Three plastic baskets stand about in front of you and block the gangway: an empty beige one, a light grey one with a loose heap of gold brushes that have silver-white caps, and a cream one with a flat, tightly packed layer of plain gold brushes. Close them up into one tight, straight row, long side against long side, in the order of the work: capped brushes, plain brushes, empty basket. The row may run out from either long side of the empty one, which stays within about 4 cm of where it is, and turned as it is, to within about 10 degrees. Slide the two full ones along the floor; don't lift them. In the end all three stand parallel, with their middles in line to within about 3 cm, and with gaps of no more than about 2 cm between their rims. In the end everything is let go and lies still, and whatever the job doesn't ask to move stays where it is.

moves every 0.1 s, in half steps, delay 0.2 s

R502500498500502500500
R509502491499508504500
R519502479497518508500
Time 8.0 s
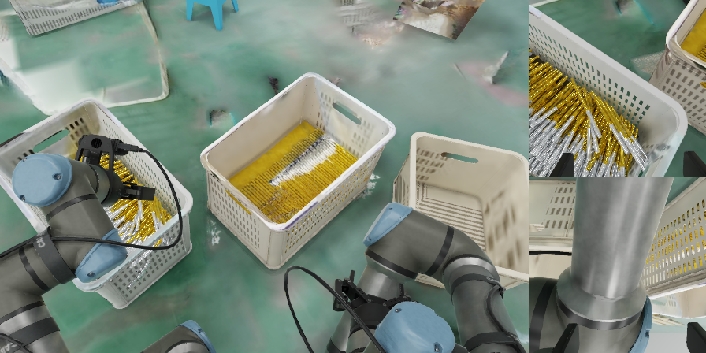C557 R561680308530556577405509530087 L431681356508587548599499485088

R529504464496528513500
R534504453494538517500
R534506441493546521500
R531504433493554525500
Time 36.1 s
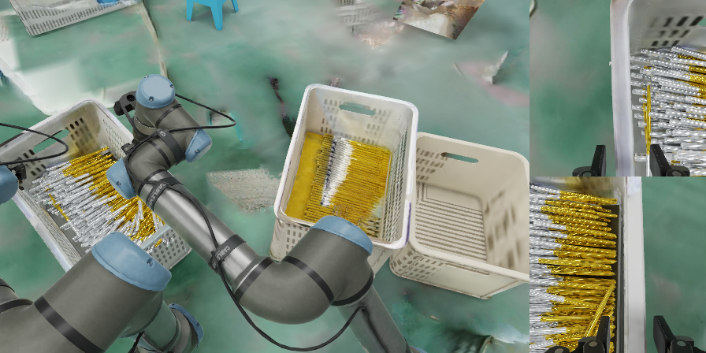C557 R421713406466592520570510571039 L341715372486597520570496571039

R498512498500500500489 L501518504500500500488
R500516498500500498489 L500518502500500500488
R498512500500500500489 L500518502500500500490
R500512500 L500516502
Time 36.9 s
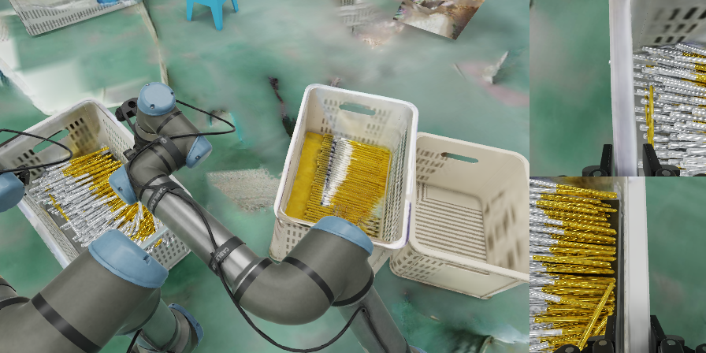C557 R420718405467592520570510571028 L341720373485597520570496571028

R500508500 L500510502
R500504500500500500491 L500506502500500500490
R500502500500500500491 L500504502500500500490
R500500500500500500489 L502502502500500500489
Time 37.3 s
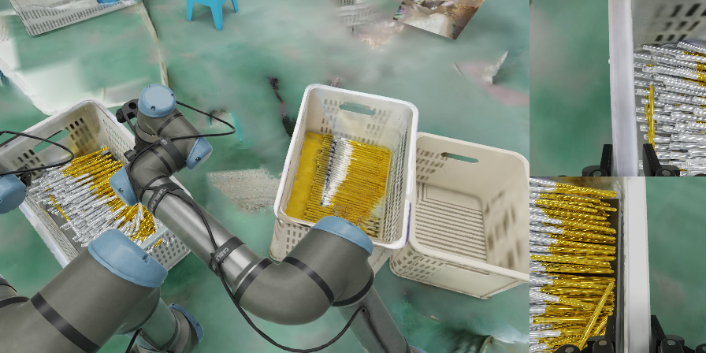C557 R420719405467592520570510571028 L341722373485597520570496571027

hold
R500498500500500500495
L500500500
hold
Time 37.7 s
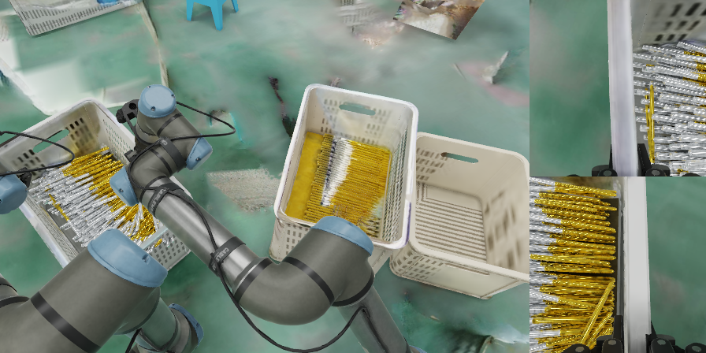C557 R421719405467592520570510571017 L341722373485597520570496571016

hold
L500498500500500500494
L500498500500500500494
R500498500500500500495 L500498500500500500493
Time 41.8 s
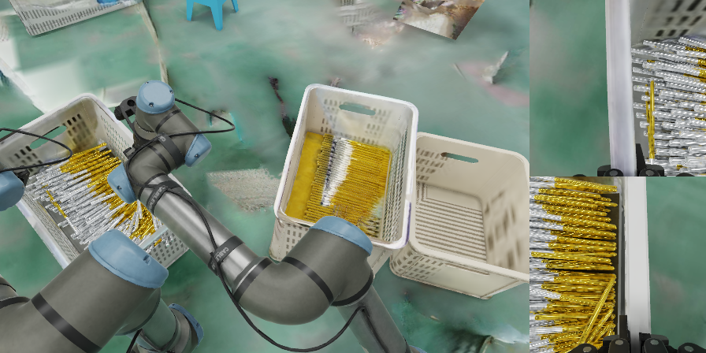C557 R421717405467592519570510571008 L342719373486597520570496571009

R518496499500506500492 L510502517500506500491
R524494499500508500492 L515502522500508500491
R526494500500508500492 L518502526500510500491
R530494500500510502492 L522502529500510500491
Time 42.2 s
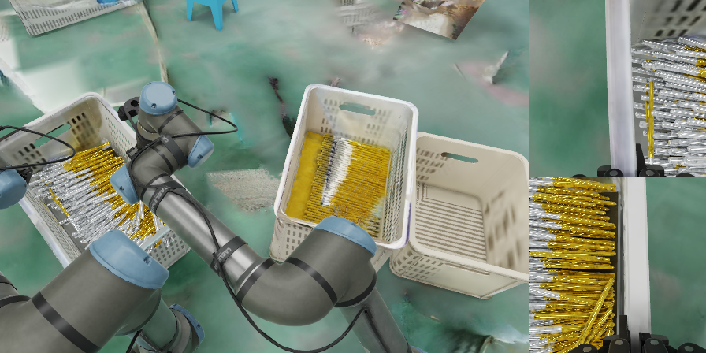C557 R423717405468593520573510568008 L343719376486597521573496569009

R530494500502510502492 L522504529500510498491
R530494500502510502492 L522504529500510498491
R528494500502510500492 L522504527500512498491
R530494500500512500492 L522502527498510500491
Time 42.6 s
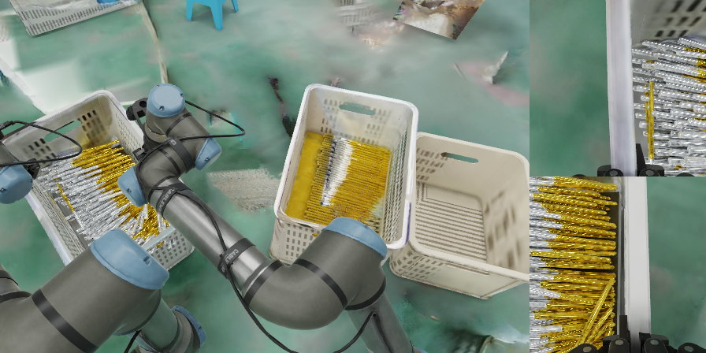C557 R429717405469592522576510564008 L347719381488597522577495564009

R526494500500510500492 L520504523498508500491
R526494500500508502492 L520502523498508500491
R524494501500508502492 L521504523500510498491
R528494500500510500492 L524502527500510498491
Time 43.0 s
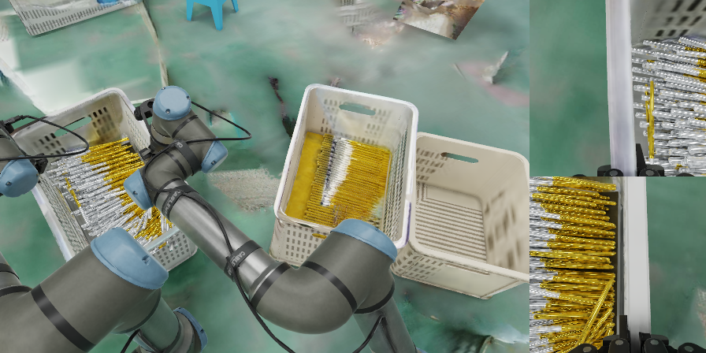C557 R433717405471593524580510559008 L350719385488597522580496560009

R528494500502510500492 L524504527500510498491
R528496498502510500492 L524504527500510500491
R528496498500510500492 L524504527500510500491
R528494500500510500492 L524502527500510500491
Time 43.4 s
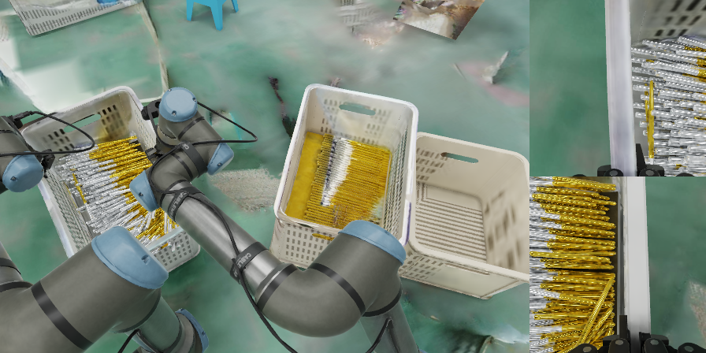C557 R438717404472592526583510554008 L354719389490597523584495555009

R524494499500508502492 L521502523498508500491
R524496499502506502492 L521504521498508498491
R524496501500508502492 L521504523498508498491
R526494500500508500492 L524504525500508498491
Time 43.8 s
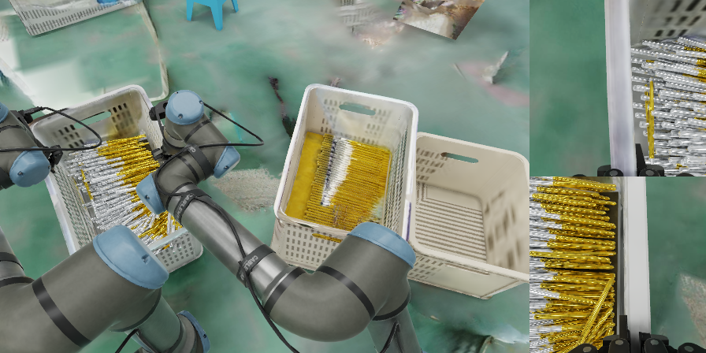C557 R442717404473592527586511550008 L358719394491597523586496550009

R526494500500510500492 L526504527500508500491
R526496498502508500492 L526504525500508500491
R528496498502510500492 L526502527500510500491
R526494498500508500492 L524502525500510500491
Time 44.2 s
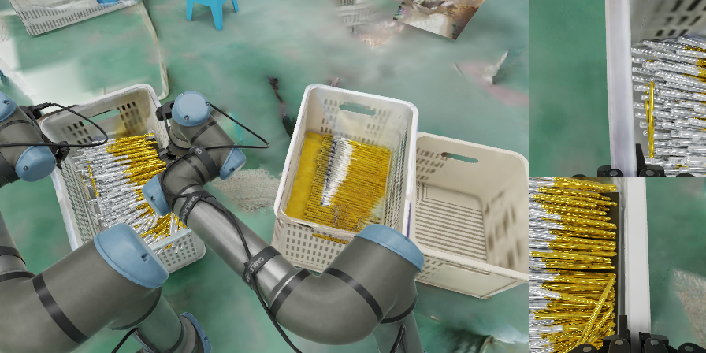C557 R447716404475593528589510545008 L362719398492597524589496546009

R522494501500508500492 L521502523500508500491
R522496501500508500492 L523504521498508498491
R524498499502508500492 L523504523498508498491
R526496500500508500492 L526504525500508498491
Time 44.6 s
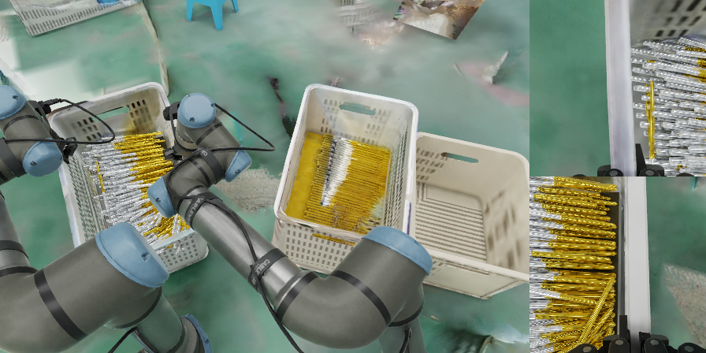C557 R451716404476593530591510541008 L365719402494597524591496541009

R526496500500508500492 L528504524500508500491
R524496501500508502492 L526502525500508500491
R526496498502508502492 L526502525498510500491
R524496501502508502492 L525504523500508500491
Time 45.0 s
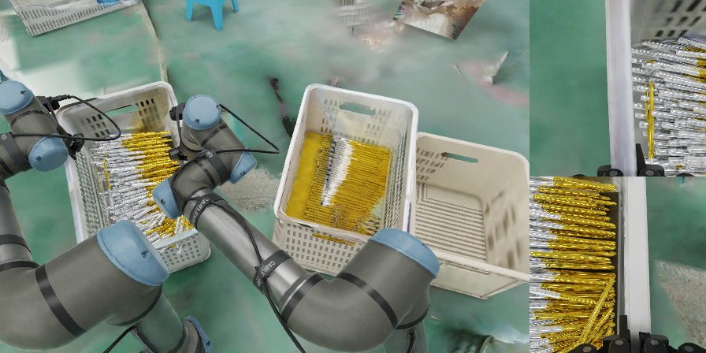C557 R455716403478593531593510536008 L370719406495597524593496537009

R522496501500508500492 L523504519500508500491
R522496501500508500492 L523504519500506500491
R522496501500508500492 L525504521498508498491
R526496500502508500492 L527504522498508498491
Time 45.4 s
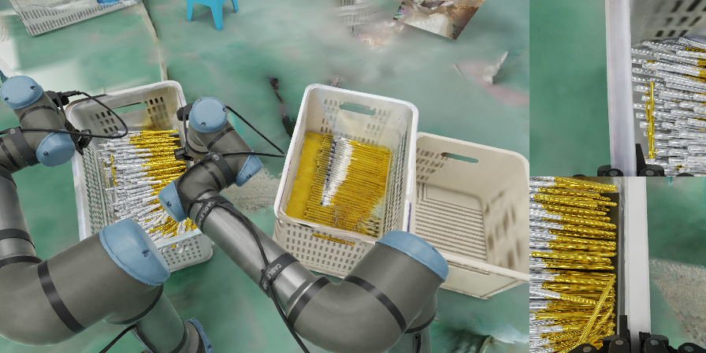C557 R458716403479592532594511532008 L373719410496597525595496532009

R525496503502508500492 L527502522500508500491
R526496500500508500492 L527504522500508500491
R525496503500508500492 L528504524500508500491
R524496499500508500492 L528504524498508498491
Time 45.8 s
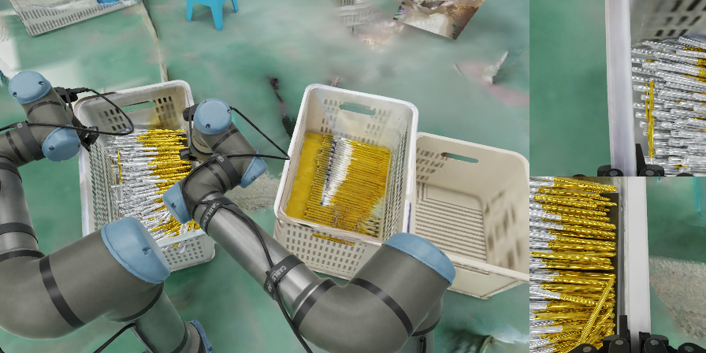C557 R463716403481592533596510527008 L378719414497597525596496528009

R522498499500506500492 L525504519498506498491
R520496501500506500492 L525502519500506500491
R522496501500506500492 L525504519500508500491
R524496501502508500492 L527504522500508500491
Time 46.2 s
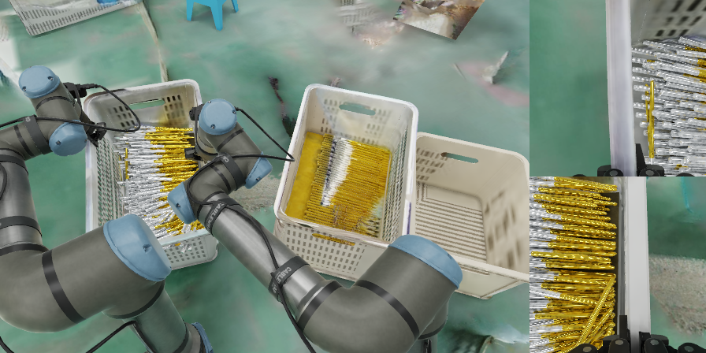C557 R466716403482593533597510523008 L382719417498597525597496524009

R524498499502508500492 L529504522498508498491
R525498503502508500492 L527504520498506500491
R525496503500508500492 L527504520498508500491
R524496501500508500492 L529504520500508500491
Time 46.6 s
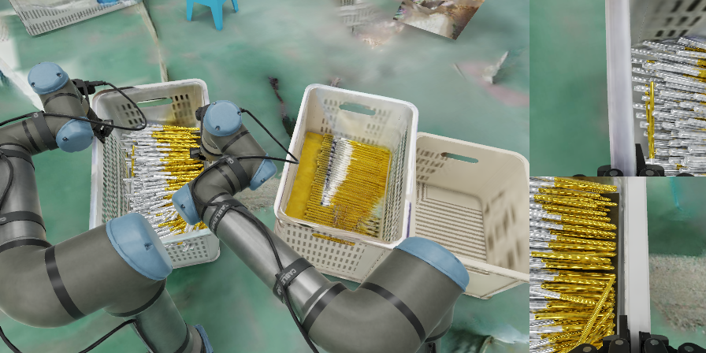C557 R470716403484592535598510519008 L387719421500597525598496519009

R520496501500506500492 L525502519500506500491
R520498501500506500492 L525504519500506498491
R520498501500506500492 L525502521500506500491
R524498501500508500492 L529504520500508498491
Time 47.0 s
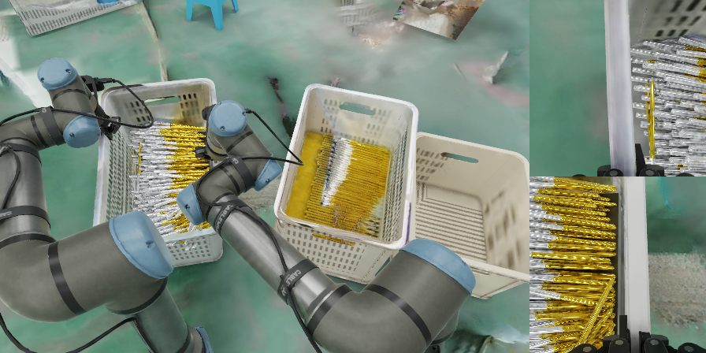C557 R473716404485592535598510515008 L391719425500597525599496516009

R524498501502506500492 L531504520498508500491
R524498501502506500492 L529504520498508500491
R525498503502506500492 L529504520498506500491
R523496503500508500492 L529502520500506500491
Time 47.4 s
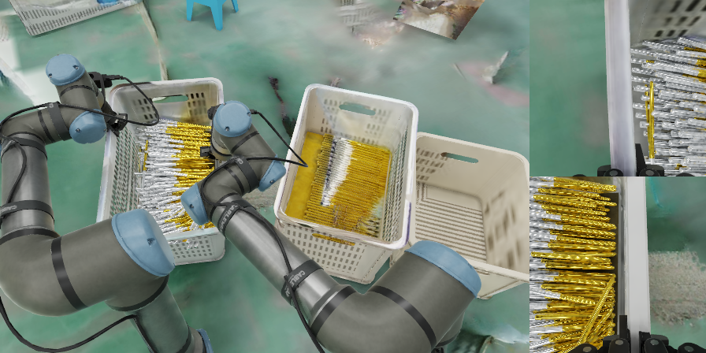C557 R477716404487592536599510511008 L396719428501597525599496511009

R521496503500506500492 L525502517
R520496501500506500492 L525504517500506500491
R520498501500506500492 L527504518498506498491
R522498501500508500492 L529504520498508498491
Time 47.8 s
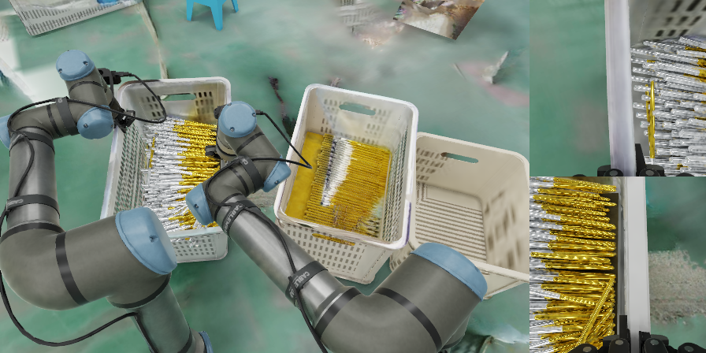C557 R481716404488592536599510508008 L400719431502597525600496508009

R525498503500508500492 L531502520500506498491
R524498501500506500492 L531504518500506500491
R525498503502506500492 L531504520500506500491
R523498503502506500492 L531504520498508500491
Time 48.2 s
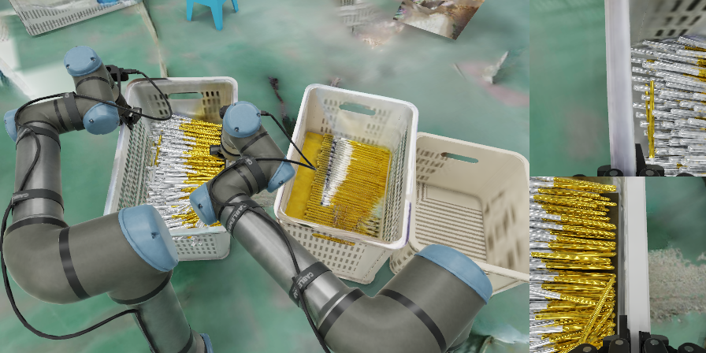C557 R484716404489593536599510503008 L405719435504597525600495504009

R521498503 L525504517498506500491
R521496503500506500492 L527504516500506500491
R520496501 L527504516500506500491
R523498503500506500492 L529502518
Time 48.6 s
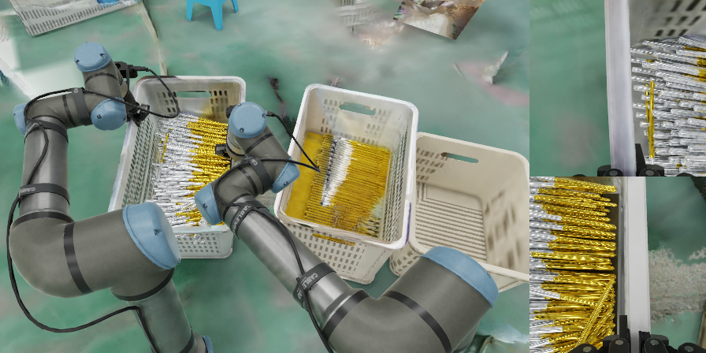C557 R488716405490592537599510500008 L409719438504597524600496500009

R525498503500506500492 L531502520498506500491
R523498503500508500492 L531504518498506500491
R525498503500508500492 L531504518498506500491
R523498503502506500492 L531504518500506500491
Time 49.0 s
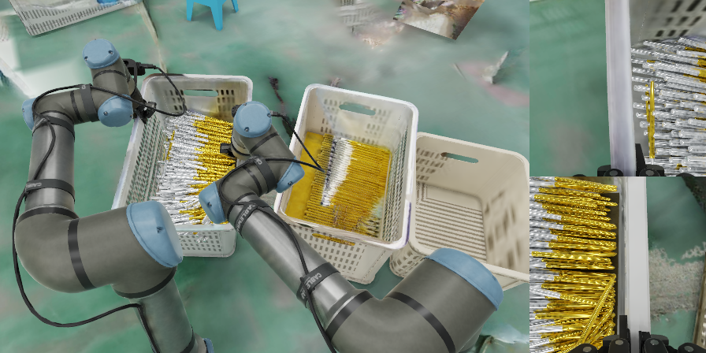C557 R491716405492593537599510496008 L414719441505597524600496497009

R521498503 L526504514
R521498503502504500492 L526504514500506498491
R521498505500506500492 L527504516
R525498505500506500492 L531502520498506500491
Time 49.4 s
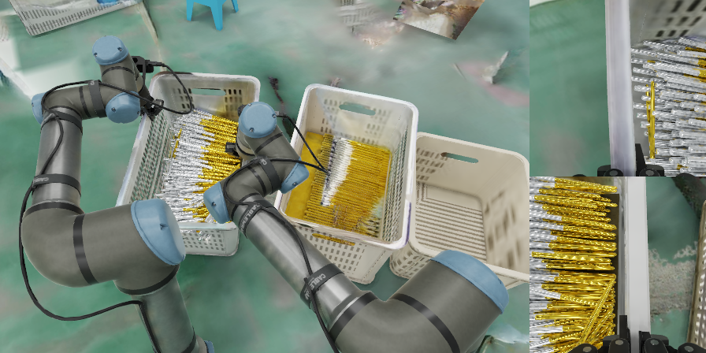C557 R495716406493592538599510494008 L419719444505597524600496494009

R525498505500506500492 L531504518498506500491
R523496505500506500492 L531502518500506500491
R523498503500506500492 L531504516500506500491
R525498505500506500492 L531504518
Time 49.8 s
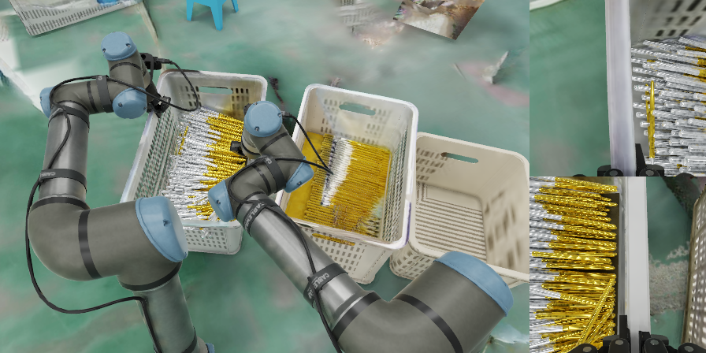C557 R498716406494592538599511490008 L424719447507597524599496490009

R521496503 L527504516498504500491
R521498505502504500492 L526504514498504500491
R521498503502504500492 L526504514498506500491
R525498505500506500492 L531504516
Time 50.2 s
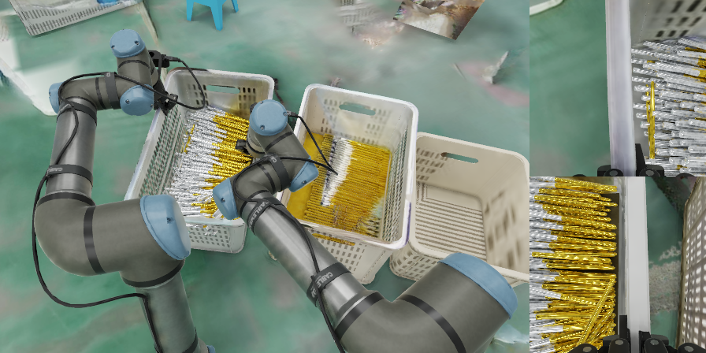C557 R502716407495592538599511487008 L428719450507597523599496487009

R525496505500506500492 L531504516500506498491
R525498505 L531504516
R523496507502506500492 L531502516500506500491
R525498507 L531504518
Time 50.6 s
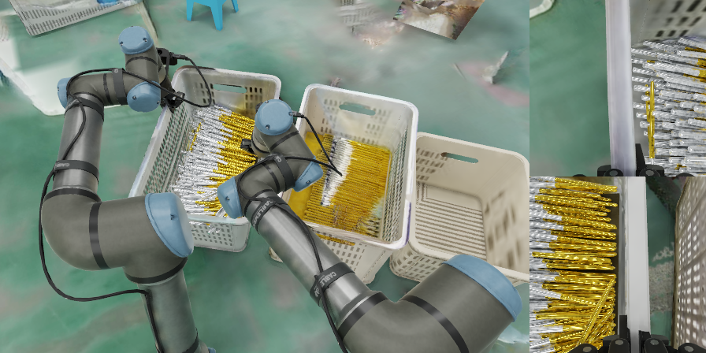C557 R505716408496592538598511484008 L434719453508597524599495484009

R521498505500506500492 L526504514498504500491
R521498505 L526504514498504500491
R521498505500504500492 L528504514498506500491
R525498507500504500492 L531502516
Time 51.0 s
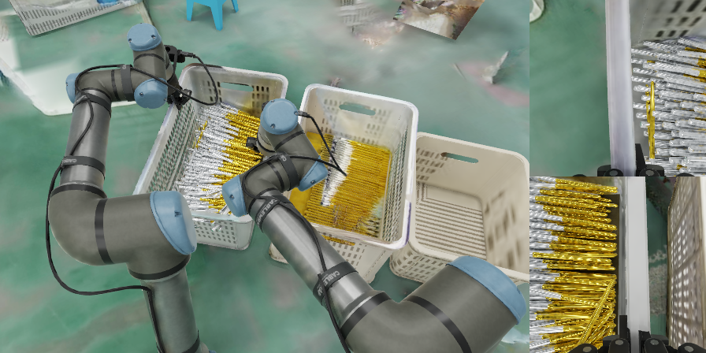C557 R509716409497592538598511482008 L438719456509597523598495482009

R525498507500506500492 L530504514500504500491
R525498505 L530504514500504500491
R523498505500506498492 L531504516
R525496507 L533502518500506500491
